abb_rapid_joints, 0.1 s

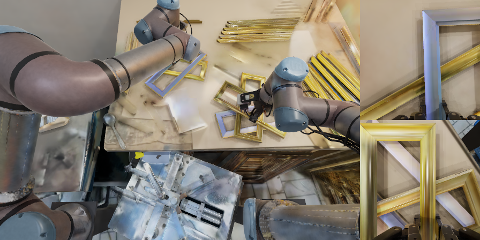R joints 82 -88 134 -136 -90 -63, 399 -307 37, 0 0 -100, -82 57 0, 24. L joints 53 -42 66 -115 -90 -175, 702 29 25, 0 0 -100, -66 -75 0, 24. Camera 82 5 750, 39 -1 -92, -1 -100 1
T_ROB_R: MoveAbsJ [82.2,-87.9,134.2,-136.0,-90.3,-62.8], vmax, fine, tool0;
T_ROB_R: g_MoveTo 24.3;
T_ROB_L: MoveAbsJ [53.5,-42.0,66.0,-114.7,-90.3,-174.6], vmax, fine, tool0;
T_ROB_L: g_MoveTo 24.0;

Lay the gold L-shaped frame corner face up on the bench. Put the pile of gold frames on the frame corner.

T_ROB_R: MoveAbsJ [83.6,-91.5,131.4,-129.5,-90.3,-63.8], vmax, fine, tool0;
T_ROB_R: g_MoveTo 0.1;
T_ROB_L: MoveAbsJ [53.9,-46.0,67.9,-112.5,-90.3,-173.2], vmax, fine, tool0;
T_ROB_L: g_MoveTo 0.0;
